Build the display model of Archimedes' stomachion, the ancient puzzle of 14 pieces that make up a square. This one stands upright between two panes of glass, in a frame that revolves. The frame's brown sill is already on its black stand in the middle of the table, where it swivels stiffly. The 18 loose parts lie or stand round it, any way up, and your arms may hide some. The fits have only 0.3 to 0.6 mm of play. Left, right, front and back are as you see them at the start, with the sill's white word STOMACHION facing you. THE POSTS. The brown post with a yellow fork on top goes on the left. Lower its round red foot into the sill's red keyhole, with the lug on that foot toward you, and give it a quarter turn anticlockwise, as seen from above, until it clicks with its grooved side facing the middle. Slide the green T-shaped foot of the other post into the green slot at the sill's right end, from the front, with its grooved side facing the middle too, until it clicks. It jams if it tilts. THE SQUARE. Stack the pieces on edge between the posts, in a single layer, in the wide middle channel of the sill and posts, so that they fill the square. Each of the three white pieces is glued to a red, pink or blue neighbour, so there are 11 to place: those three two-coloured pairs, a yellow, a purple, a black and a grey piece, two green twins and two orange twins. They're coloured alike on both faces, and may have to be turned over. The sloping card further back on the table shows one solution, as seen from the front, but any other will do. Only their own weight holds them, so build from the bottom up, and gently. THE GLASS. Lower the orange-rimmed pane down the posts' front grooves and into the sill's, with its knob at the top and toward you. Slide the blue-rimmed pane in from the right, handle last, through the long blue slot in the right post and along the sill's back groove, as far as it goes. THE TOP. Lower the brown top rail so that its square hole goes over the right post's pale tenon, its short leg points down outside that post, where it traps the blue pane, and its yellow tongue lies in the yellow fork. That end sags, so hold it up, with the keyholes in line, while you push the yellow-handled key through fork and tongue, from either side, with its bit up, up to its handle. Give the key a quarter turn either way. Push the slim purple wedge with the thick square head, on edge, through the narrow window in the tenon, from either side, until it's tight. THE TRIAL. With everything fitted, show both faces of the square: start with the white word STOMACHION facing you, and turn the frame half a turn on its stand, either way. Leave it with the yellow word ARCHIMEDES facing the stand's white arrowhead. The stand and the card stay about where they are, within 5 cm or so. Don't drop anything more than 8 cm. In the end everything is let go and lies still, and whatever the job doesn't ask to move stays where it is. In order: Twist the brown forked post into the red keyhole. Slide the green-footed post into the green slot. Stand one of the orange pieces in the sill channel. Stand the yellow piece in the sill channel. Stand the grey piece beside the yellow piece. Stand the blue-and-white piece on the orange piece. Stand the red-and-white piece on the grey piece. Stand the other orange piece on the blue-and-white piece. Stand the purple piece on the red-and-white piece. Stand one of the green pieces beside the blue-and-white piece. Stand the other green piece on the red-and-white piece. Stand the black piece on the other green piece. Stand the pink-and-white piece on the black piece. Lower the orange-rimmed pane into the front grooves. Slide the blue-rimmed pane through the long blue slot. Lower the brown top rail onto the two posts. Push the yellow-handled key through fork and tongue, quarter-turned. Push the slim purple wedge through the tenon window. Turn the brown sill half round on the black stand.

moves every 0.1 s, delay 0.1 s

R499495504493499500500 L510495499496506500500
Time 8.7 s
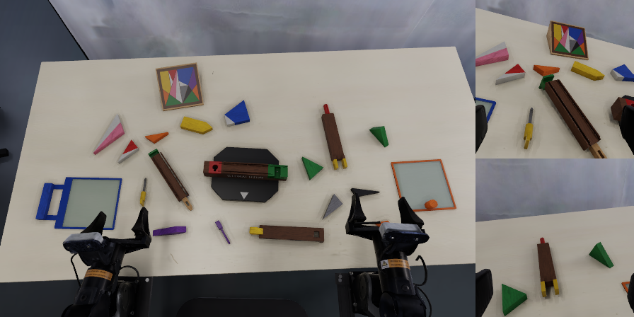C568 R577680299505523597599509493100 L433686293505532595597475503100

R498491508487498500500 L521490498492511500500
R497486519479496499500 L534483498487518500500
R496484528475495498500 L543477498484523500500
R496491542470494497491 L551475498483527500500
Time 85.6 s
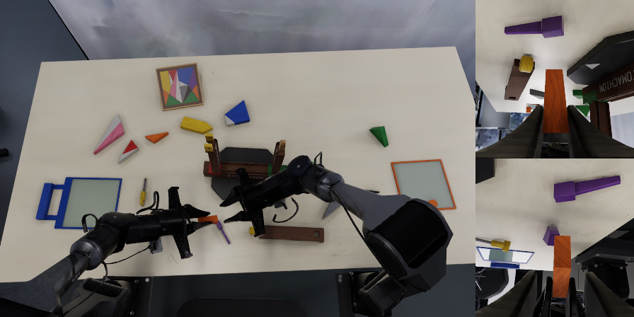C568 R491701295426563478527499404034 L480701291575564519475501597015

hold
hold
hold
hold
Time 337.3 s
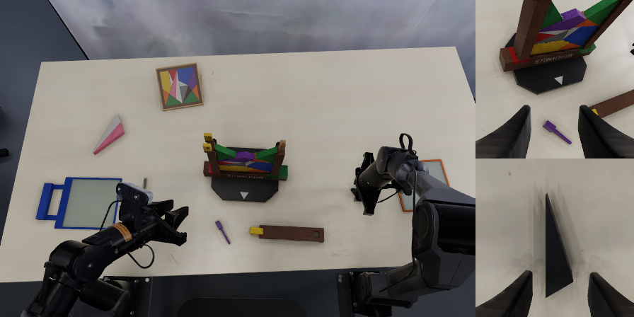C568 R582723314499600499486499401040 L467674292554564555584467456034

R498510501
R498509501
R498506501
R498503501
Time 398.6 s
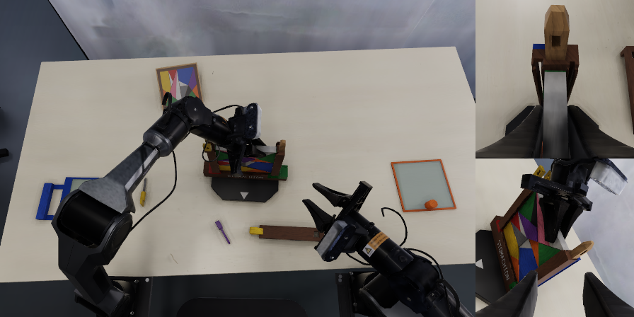C568 R535662297439532573543437564033 L514682327571570496494501400016

hold
L500499500500500500520
L500500500500500500520
L500500500500500500516
hold
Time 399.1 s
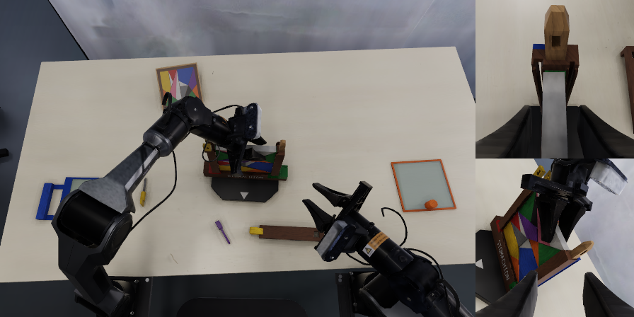C568 R535662297439532573543437564033 L514682327571570496494501400034

hold
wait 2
R505504508495506501500 L499492500499500500500
R511507516489511503500 L499485500498499500500
R518512525482519506500 L496480499496495499500
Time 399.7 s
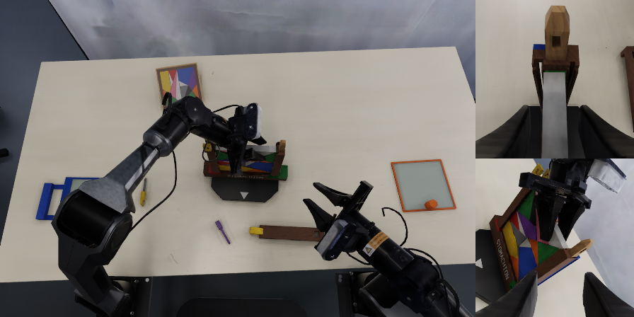C568 R536663298441533574545438564033 L514681328572570496494501400035

R523515531478523507500 L493479499494491500500
R529518533476527510500 L487478498491485500500
R534519534476529510500 L482478498488480499500
R538521532476531511500 L477478497484475498500
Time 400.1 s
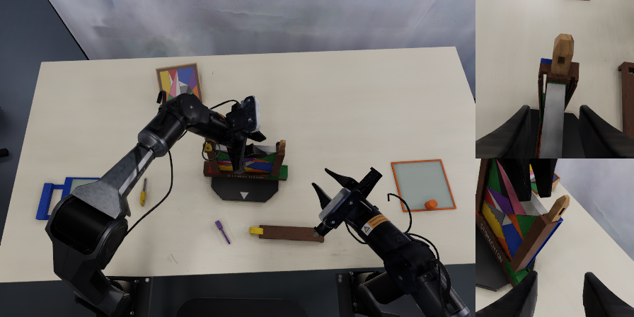C568 R544667307458547577567458562033 L513675327573568500505494400035

R541522530477532511500 L475478498481471498500
R544523526478533512500 L474478499479467496500
R546523523479534512500 L474478499479465495500
R548523519480534512505 L474480498478464493500
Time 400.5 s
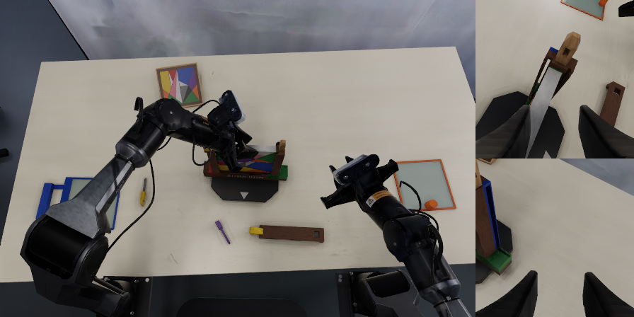C568 R557674317479563575590482541033 L506669325573567508534473410035

R550524516481535512505 L474480497478465492500
R551525512482535512506 L474482497478465491500
R552525509483536512500 L474483496478465490500
R553525505484536512505 L474485495478465489500
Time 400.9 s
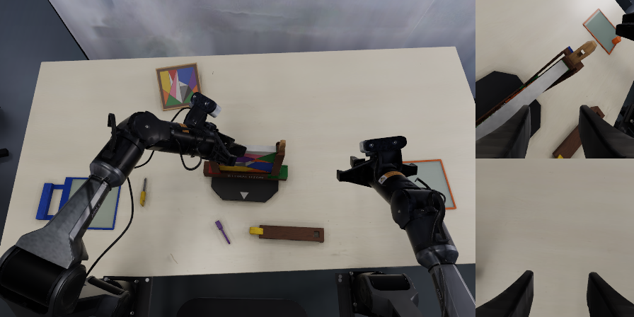C568 R573682323497577564600501504040 L498664323573565520561451438035

R554525501485537512500 L474487495478465488500
R554525497486537511500 L474488495479466487500
R553526493486537511500 L474489495479467487500
R553527489486537511500 L477491495481470487500
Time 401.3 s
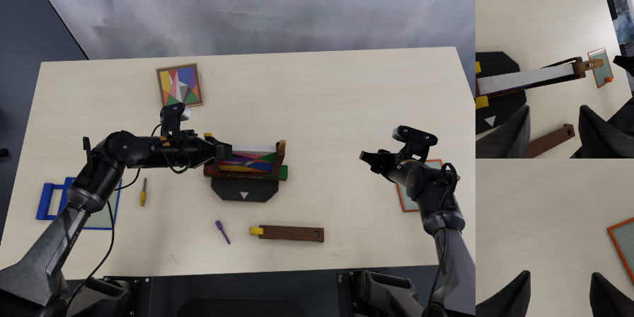C568 R590690324509587548592511462043 L491661320571563532570432477035

R553527485486537511500 L479492495483473488500
R551527481487538510500 L482494497487478489500
R550527477487538509500 L484495498490482491500
R548527473487538508500 L490496500494488494500
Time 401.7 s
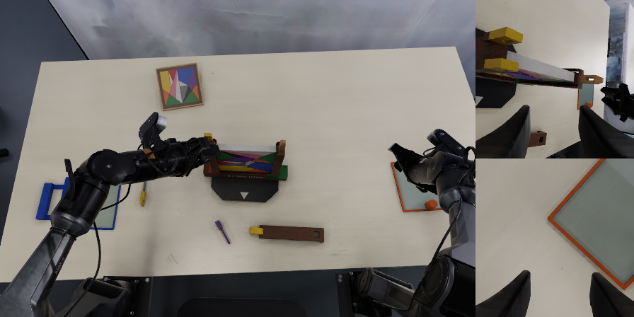C568 R607698320515594530565513425043 L485659317569561540562422510035

R546527470487538508500 L494496501497493497500
R541525470489534507500 L496496502500497499500
R535523470490531507500 L496496502
R527519474491525505500 L497496502
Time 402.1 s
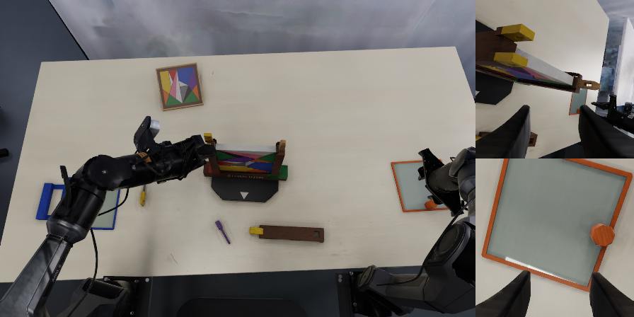C568 R622706311515598512528507404043 L483659317568560542558421518035

R522516478492521504500 L497496502
R513510485494512502500 L498497502
R507506491496506501500 L498498501
R503503495497502501500 L499499501
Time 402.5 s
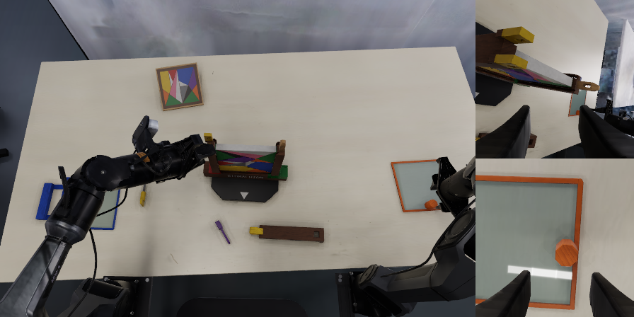C568 R629710306513599503507502400043 L483658317568560543558421518035

R502503497
R501503497
R501503497
R501502498
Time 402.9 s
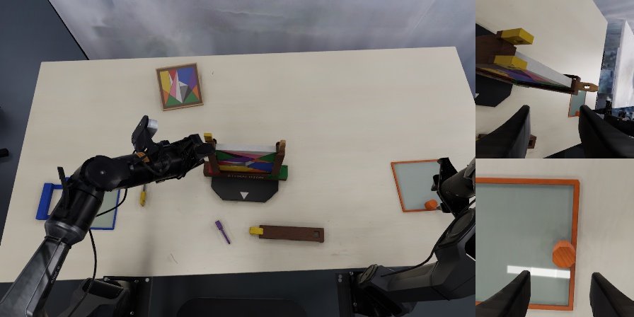C568 R629711306512599502506501400043 L483658317568559543558421518035

R501501498
hold
hold
hold
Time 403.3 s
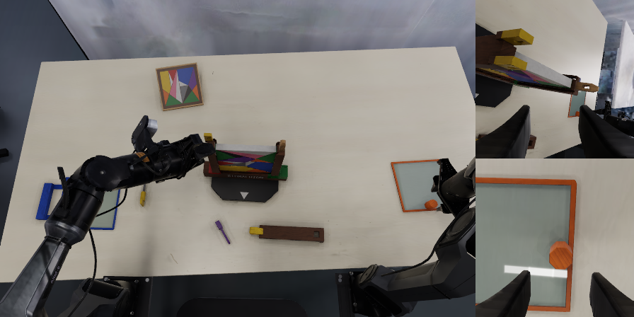C568 R629711305512599501506500400043 L483658318568559543558421518035

hold
R502509501
R503517501
R504523501
R504522501
R503520501501499498500
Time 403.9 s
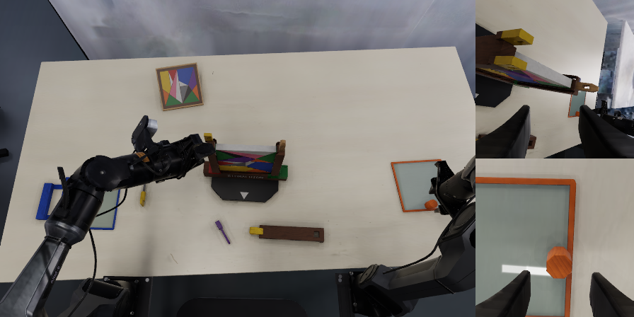C568 R630716305511599499505499400043 L483658318568559543558421518035

R502516501
R501511501
R501509501
R500509501
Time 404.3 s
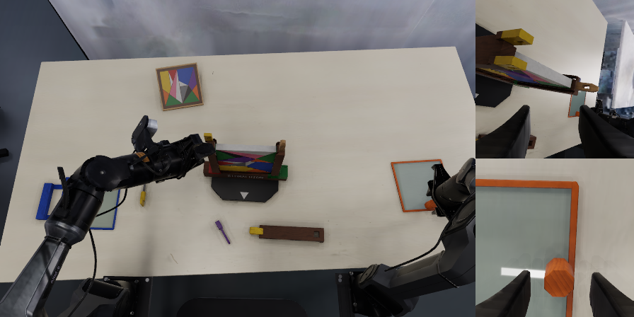C568 R631721305513599499506499400043 L483658318568559543558421518035

R500510501
R500511500
R501511500
R500508500
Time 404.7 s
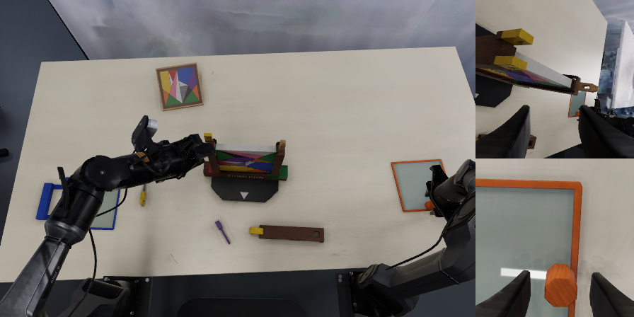C568 R631723305513599500506499400043 L483658318568559543558421518035

R500504500
R499502500501500500460
R499502500501500500460
R499502500501500500470
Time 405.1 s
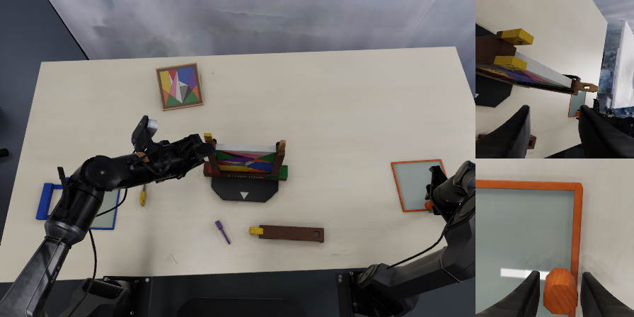C568 R632724305513599500506499400026 L483658318568559543558421518035

R499502500501500500479
R499502500501500500479
R499502500501500500479
R499501500
R499502500
R498502500
R499502500
R499502500
R499502500
R499501500
R499502500
R499492500
R500483500500500500490
R500474500
R501466502
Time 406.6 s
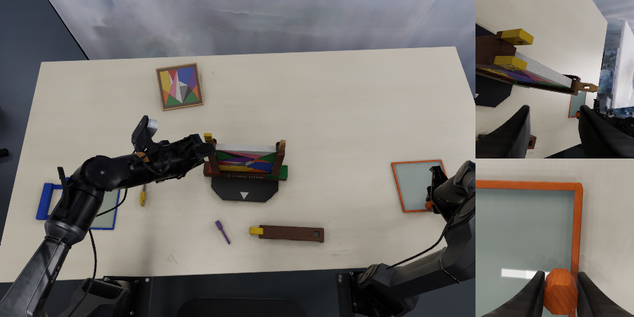C568 R632723305513599498506498400022 L483658318568559543558421518035

R502455504
R501448505
R493439513506502500490
R485435520509504500490
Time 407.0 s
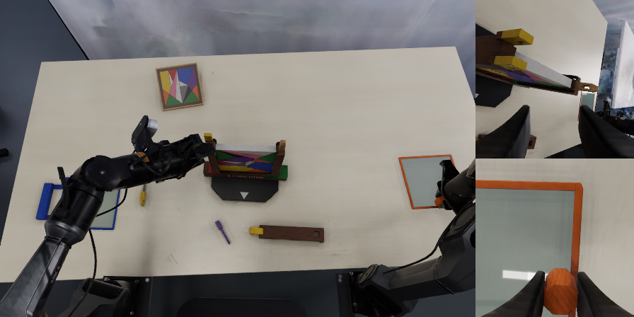C568 R632711305513599498505497400022 L483658318568559543558421518035

R473437531514507501490
R463441540518509503490
R454445543521510505490
R450447544522510506490
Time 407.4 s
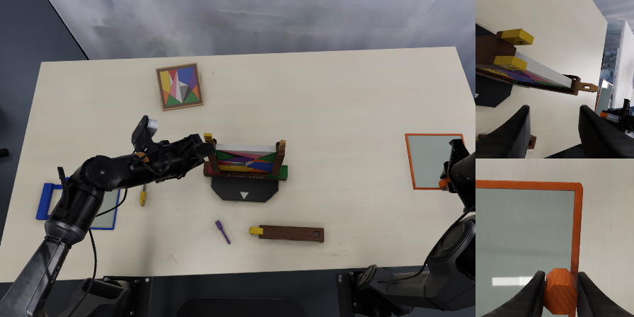C568 R624693313511599509498509400022 L483658318568559543558421518035

R445450541522504506490
R442452539521498506490
R437455535520486503490
R434458532519477499490
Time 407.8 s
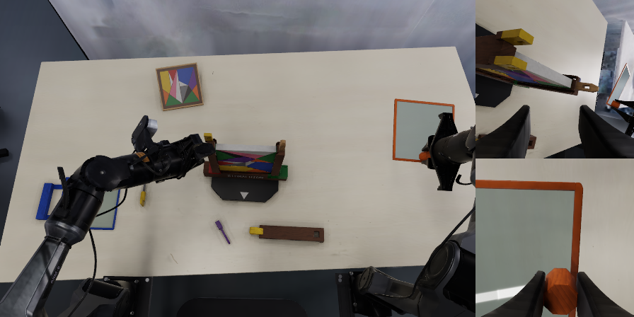C568 R607679325505596528493528404022 L483658318568559543558421518035

R435462526519469494490
R438465522519465490490
R443470517518462487490
R446474512517462486490
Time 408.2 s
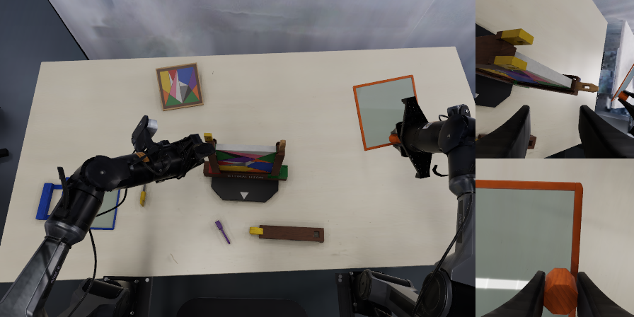C568 R587670332498590543525542413022 L483658318568559543558421518035

R449477508517462485490
R451478506517462485490
R453479504517462484490
R454479502518462483490
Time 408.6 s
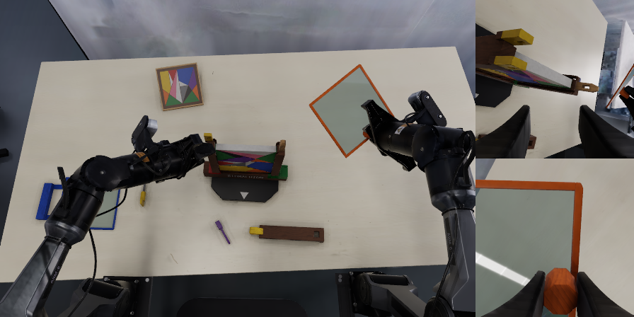C568 R571666333491585552564545438022 L483658318568559543558421518035

R456480500518463483490
R458480498519464482490
R459480496519464482490
R461481495520464481490
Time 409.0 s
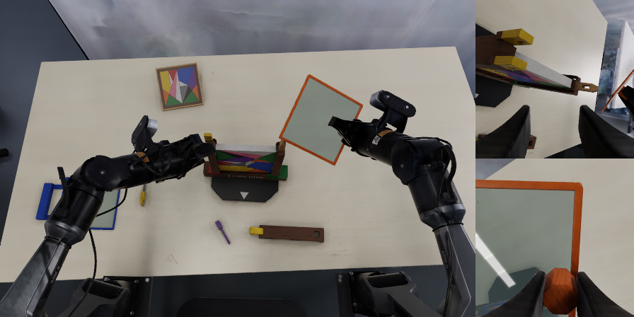C568 R557663331482579559590537477022 L483658318568559543558421518035

R462481493521465481490
R462481492521465481490
R463481491522466482490
R463481490523466482490
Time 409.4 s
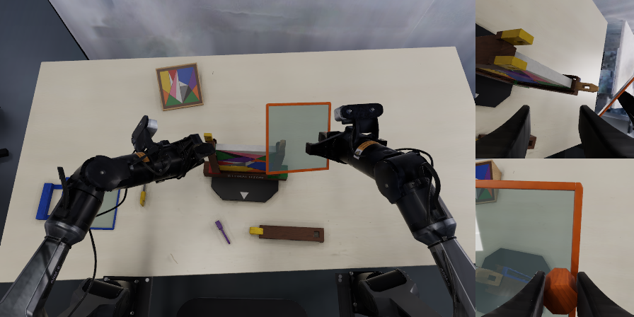C568 R545661328473573563596518520022 L483658318568559543558421518035

R463481488524466482490
R463481487524466482490
R475482491519477489490
R486484496513488496490
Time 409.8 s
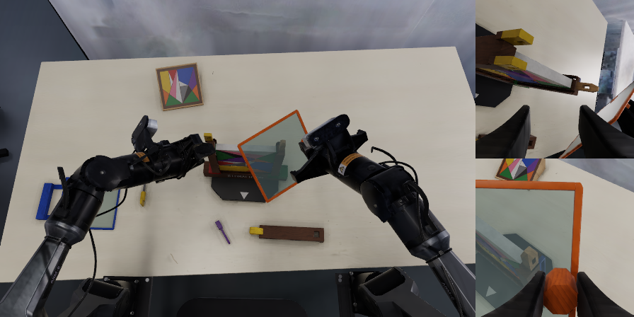C568 R534660323463567564583492556022 L483658318568559543558421518035

R494486500508496501490
R496486501506498502490
R497486501505499502490
R497486501505499503490
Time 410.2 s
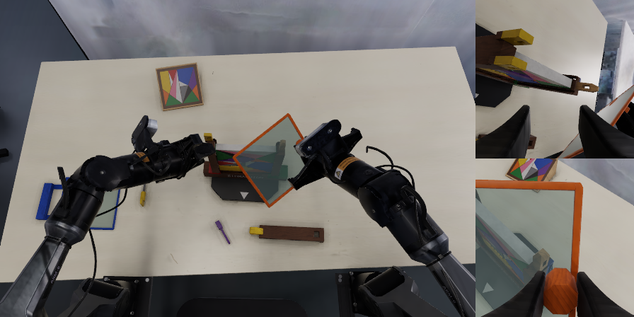C568 R532659322461566565579486560022 L483658318568559543558421518035

R497488501504499503490
R498490501503499502490
R498494500
R498497500
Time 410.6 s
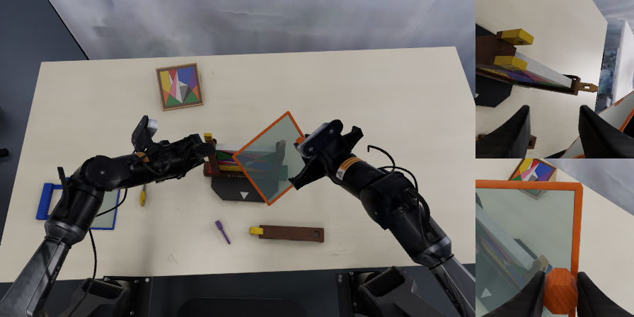C568 R532657322460563567578485561022 L483658318568559543558421518035

hold
hold
hold
hold
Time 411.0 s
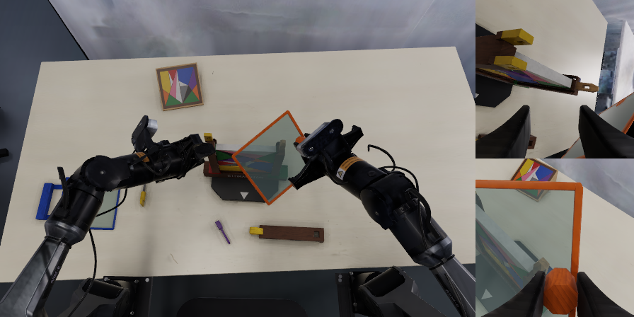C568 R532656322459562567578485561022 L483658318568559543558421518035

R489498494507491494490
R477497488514480488490
R469497482520473484490
R468500480523470481490
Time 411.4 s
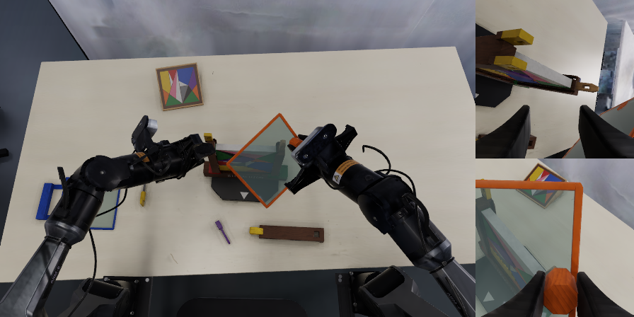C568 R527654320454558567569477568022 L483658318568559543558421518035

R467501479524470481490
R467501479525470481490
R465502477527470482490
R464503476528471483490
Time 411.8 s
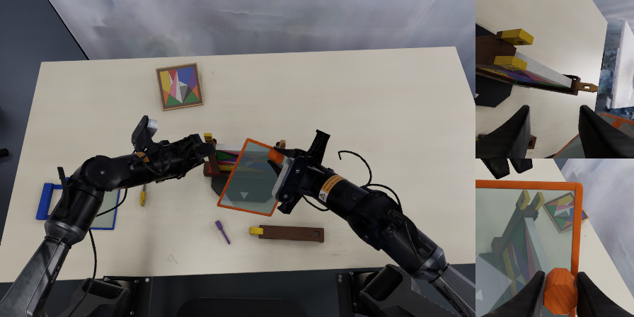C568 R515654313441550563537447576022 L483658318568559543558421518035

R462505474529471485490
R460507474530471486490
R455515475531472488490
R449523475531473489490
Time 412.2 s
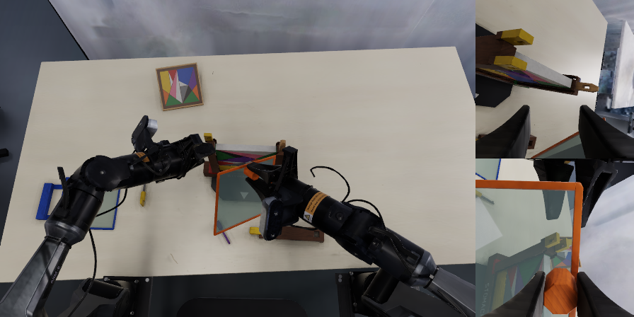C568 R503653304427539556506422562022 L483658318568559543558421518035

R448538485526480493490
R450548494521487496490
R461554503514495499490
R471554506511499501490
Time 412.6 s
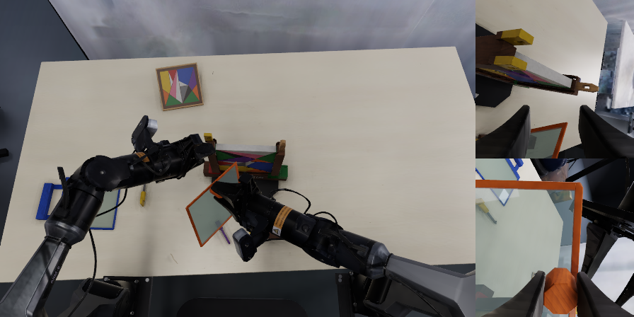C568 R486664298417529547489408537022 L483658318568559543558421518035

R482547506509500500490
R489540504509501500490
R495526501506501499490 L495497493505504504500
R499515500503500499490 L490494486510508507500
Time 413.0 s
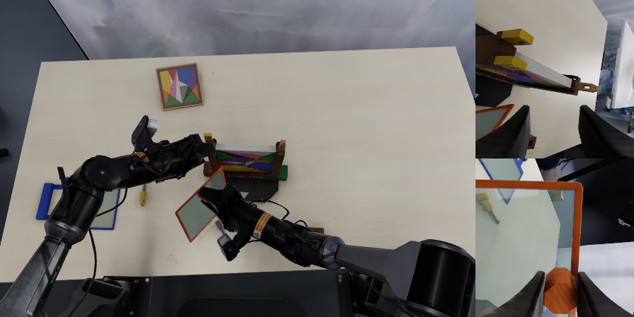C568 R479678300416523550491404528022 L483658317568559543558421517035

R501509499 L484491476516514513500
R502508498 L480492467519518517500
R502509498 L475497460521520521495
R502510498 L472501457521521523495
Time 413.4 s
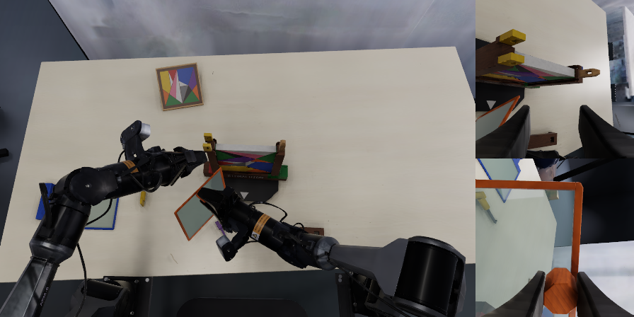C568 R478679300416521551492404526022 L478653311566560546569428493034

R502508498 L471512457520522525492
R501505499 L471522457519522527494
L475541460514522525494
L479555464509521522500
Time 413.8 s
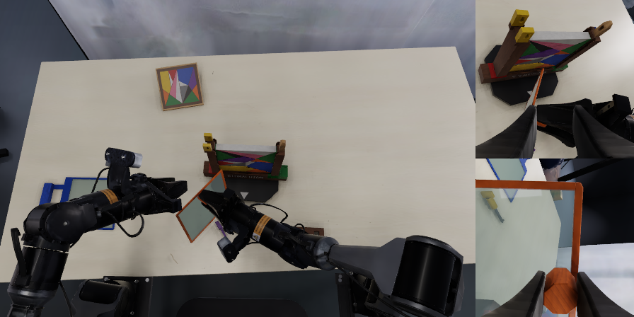C568 R479681299416522550490404527022 L469655298560566546580455461024

L486559471503518517500
L492556476499515512500
L495545481498511508500
L496537485499508506500
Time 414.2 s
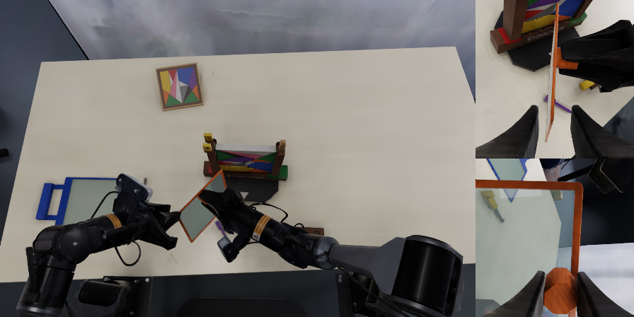C568 R479681299416522550490404527022 L465673288555575538578471444022

L498522491500505503500
L499512495500503502500
L500505498
L501503498
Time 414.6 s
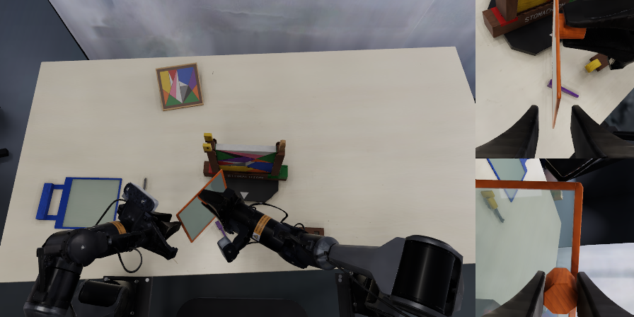C568 R479681299416523550490404527022 L464679286554577535575474439022

L500503498
L500503498
L500503498
L500502498
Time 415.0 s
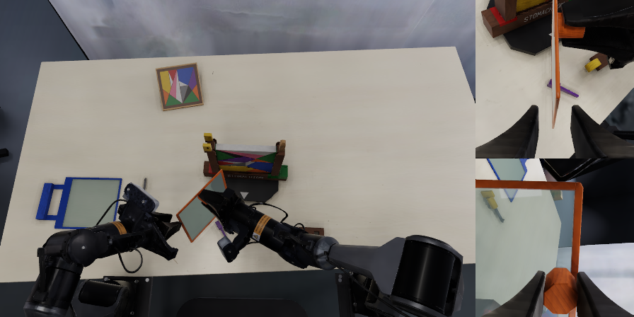C568 R479681300416523550490404527022 L464680285554577534575475439022

hold
hold
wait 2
L504505502
L507510505
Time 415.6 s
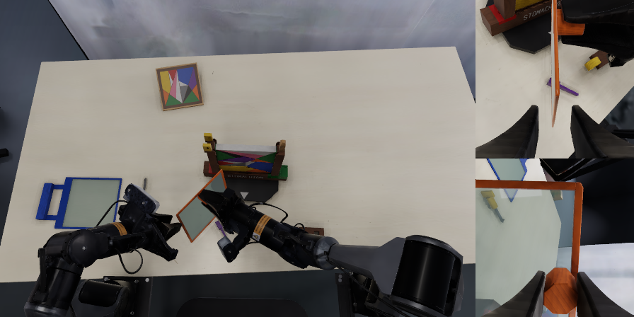C568 R479681300416523550490404527022 L465680285554577534575475438022

L506508505
L506509506500498500500
L506509505
L506510505
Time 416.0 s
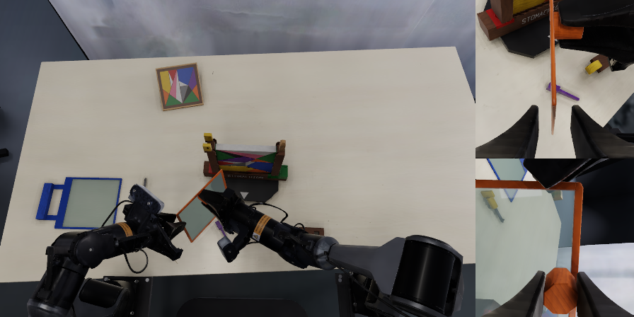C568 R479681300416523550490404527022 L467682286554576536575476438022

L505509505
L505509504
L505509504
L505509504
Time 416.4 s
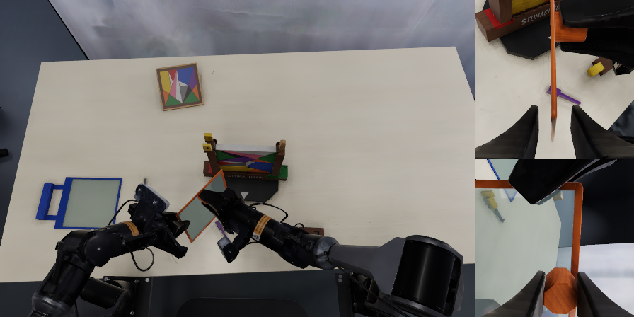C568 R479681300416523550490404527022 L468685287554576536575476438022

L504508504
L503506503499499500478
L502504502499499499478
L502502501498499499491
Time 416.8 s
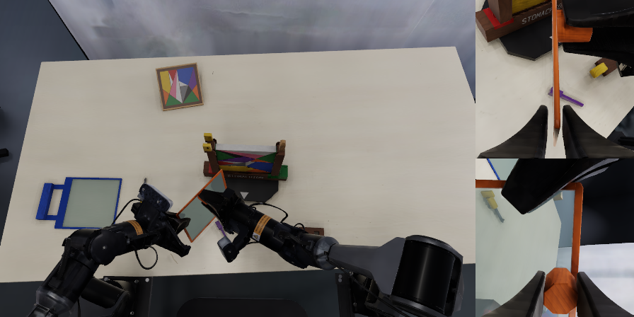C568 R479681300416523550490404527022 L469686288553576537575477438006

L501502501
L501502501
L501502501
hold
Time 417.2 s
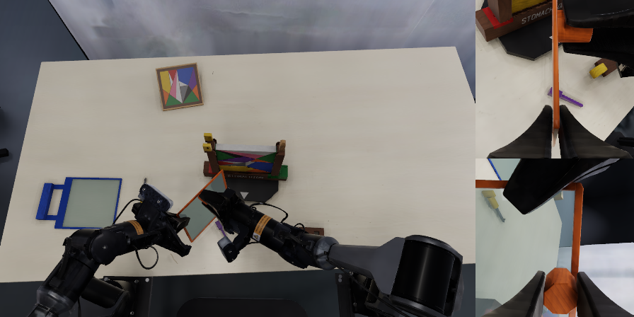C568 R479681300417523550490404527022 L469687288554576536575476439003

R499498500
R499498499
R499498499
R499498499
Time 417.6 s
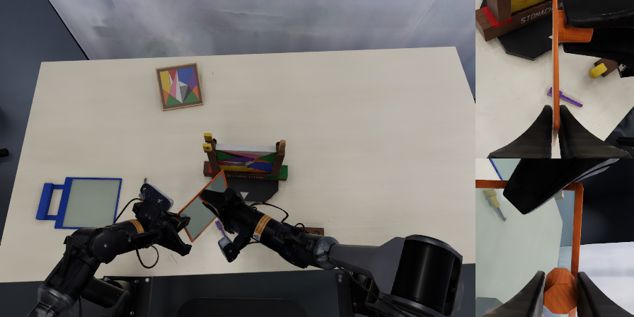C568 R479682300417523550490404527022 L470687288554576536575476439003

R499498499
R499498500
R499498500
R499498500
R499498500
hold
R499498501
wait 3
R500499500501500500519
R500499500501500500519
R500499500500501500515
R502504499
